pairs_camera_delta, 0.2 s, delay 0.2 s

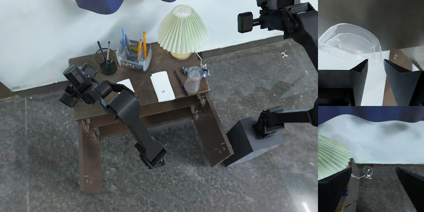R 342 -324 821, -19 -43 88, 97 -24 9, 86. L -374 -103 987, -59 -25 77, -53 84 -14, 30. Camera 900, 1 -41 -91

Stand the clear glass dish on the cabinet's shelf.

R: position x=+0 y=+0 z=+0 rotation rx=+0.1 ry=+0.0 rz=+0.0 | L: position x=+0 y=+4 z=+9 rotation rx=+0.1 ry=+0.2 rz=+0.2 grip=-1
